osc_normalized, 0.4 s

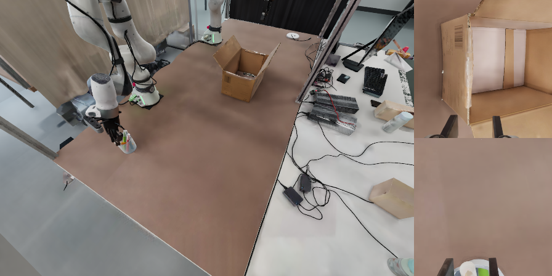R 166 -962 116, -4 -32 -95, -99 13 -1, 36. L 525 222 385, 1 -53 -85, 2 -85 53, 34. Camera 846 -1152 849, -29 50 -82, 87 49 -1

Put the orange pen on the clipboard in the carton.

[0.001, -0.001, 0.002, 0.000, 0.000, 0.000, 0.19, -0.002, 0.000, -0.001, 0.000, 0.000, 0.000, 0.21]
